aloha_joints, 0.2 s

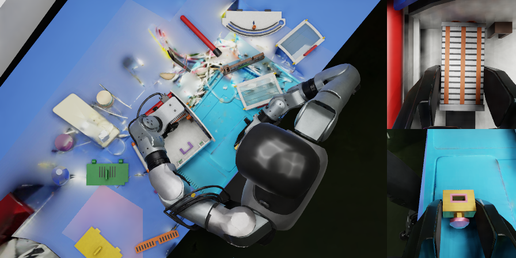R joints -3 -60 50 -14 12 -16 24, 98 -58 12, 14 85 -51, 99 -16 -1, 28. L joints -82 22 -76 51 -23 5 -66, 316 -14 33, -15 -49 -86, -95 30 -1, 38. Camera 130 154 1206, 10 -15 -98, -84 -55 0
[-1.433, 0.390, -1.324, 0.888, -0.397, 0.079, -1.150, 0.46, -0.057, -1.053, 0.877, -0.248, 0.211, -0.286, 0.425, 0.34]

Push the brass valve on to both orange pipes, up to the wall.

[-1.433, 0.390, -1.324, 0.888, -0.397, 0.079, -1.150, 0.00, -0.026, -1.135, 0.847, -0.339, 0.257, -0.281, 0.412, 0.00]
